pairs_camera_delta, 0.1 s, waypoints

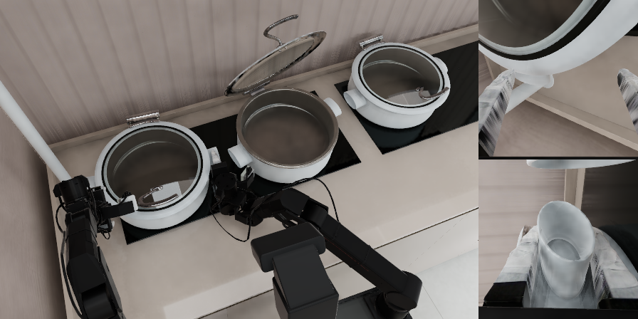R -76 -1 1234, -26 -73 63, 4 64 76, 42. L -361 127 1079, -1 -7 100, 22 97 7, 90. Camera 1120, 0 -54 -84

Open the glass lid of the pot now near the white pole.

R: rotation rx=+0.2 ry=+0.1 rz=+0.8 grip=-42 | L: position x=+87 y=+19 z=-54 rotation rx=+18.3 ry=-5.3 rz=+1.5 grip=+8
